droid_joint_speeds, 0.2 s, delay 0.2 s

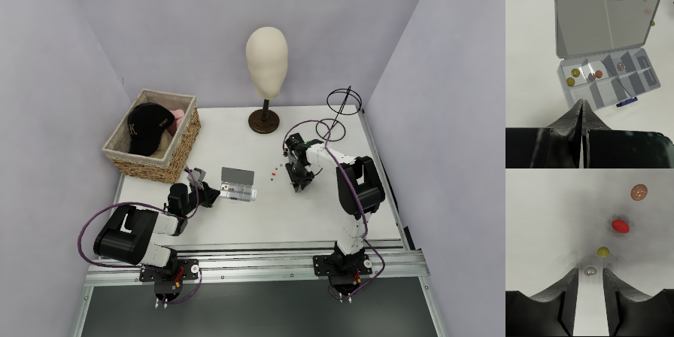R joints 20 109 73 -49 1 5, 306 -187 17, 9 2 -100, 27 -96 1, 26. L joints -16 83 9 54 23 -15, 284 145 40, 72 -61 -32, -50 -78 38, 0. Camera -170 16 945, 53 -1 -85, -3 -100 0

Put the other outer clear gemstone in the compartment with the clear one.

[0.00, 0.00, 0.00, 0.00, 0.00, 0.00, 0.74, -0.02, 0.01, 0.00, 0.01, -0.02, -0.01, 1.00]
